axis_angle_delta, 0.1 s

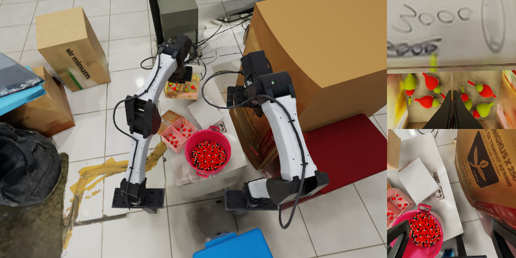R 276 -178 304, 48 -1 -88, -2 -100 0, 98. L 480 60 163, 30 -6 -95, -11 -99 3, 2. Camera -165 -15 914, 47 2 -88, 2 -100 -2

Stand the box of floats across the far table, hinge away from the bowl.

right position: 0.0 0.0 0.0
left position: 2.0 2.8 -2.8; rotation: 0.01 0.38 0.92 6.8; gripper: 0.0
